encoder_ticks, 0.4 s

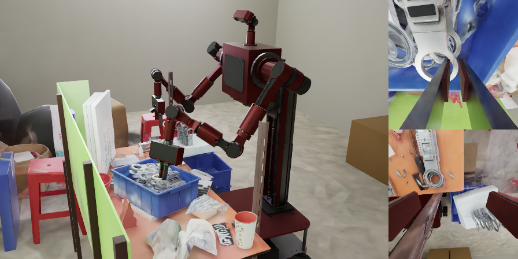R joints 127 -73 -84 -99 13 138 -6, 394 -433 166, 0 -2 -100, 0 -100 2, 92. L joints -121 -92 127 -92 -1 113 114, 576 326 167, 22 17 -96, -52 85 3, 11. Camera 940 1741 917, -32 -88 -34, -94 34 0
3497,1216,1093,920,2193,3615,1984,92,674,1004,3488,1001,2035,3336,3348,11

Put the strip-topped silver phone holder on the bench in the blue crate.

3497,1216,1093,920,2193,3615,1984,92,687,1007,3493,1000,2043,3323,3345,0
